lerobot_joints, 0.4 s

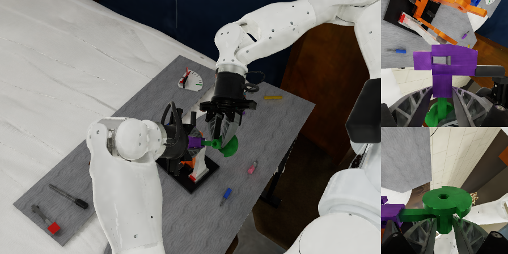R joints 25 -45 -31 -104 -80 -22 -54, 310 45 432, -34 83 -43, -87 -11 48, 23. L joints 21 -38 -33 -98 148 25 85, 355 54 399, -24 -73 -64, 42 -67 61, 24. Camera 108 450 1038, 36 -52 -78, -82 -57 0
{"right_j1.pos": 25.0, "right_j2.pos": -44.9, "right_j3.pos": -31.0, "right_j4.pos": -104.3, "right_j5.pos": -79.7, "right_j6.pos": -22.5, "right_j7.pos": -54.1, "right_grip.pos": 28, "left_j1.pos": 21.0, "left_j2.pos": -38.3, "left_j3.pos": -33.3, "left_j4.pos": -98.2, "left_j5.pos": 148.5, "left_j6.pos": 24.8, "left_j7.pos": 85.1, "left_grip.pos": 29}

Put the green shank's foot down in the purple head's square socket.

{"right_j1.pos": 25.7, "right_j2.pos": -43.7, "right_j3.pos": -31.3, "right_j4.pos": -103.8, "right_j5.pos": -80.3, "right_j6.pos": -23.1, "right_j7.pos": -55.5, "right_grip.pos": 45, "left_j1.pos": 21.0, "left_j2.pos": -38.4, "left_j3.pos": -33.3, "left_j4.pos": -98.3, "left_j5.pos": 148.4, "left_j6.pos": 24.8, "left_j7.pos": 85.0, "left_grip.pos": 0}
